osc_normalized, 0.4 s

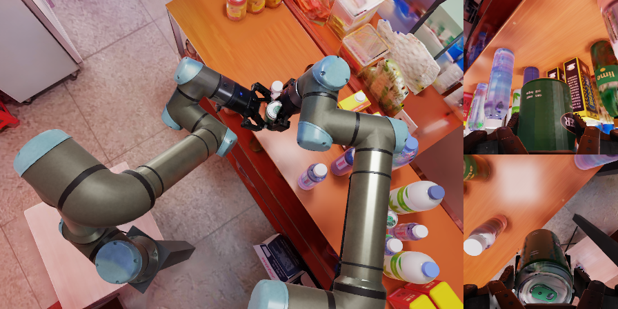R 597 162 1070, -9 26 -96, -95 -32 0, 73. L 597 164 1032, 27 -81 -52, 95 32 -1, 64. Camera 220 71 2058, 20 13 -97, 55 -84 0

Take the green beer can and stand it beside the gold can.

[0.000, -0.087, 0.272, -0.001, -0.003, 0.001, -1.00, 0.003, 0.000, 0.001, 0.000, 0.000, 0.000, 0.46]
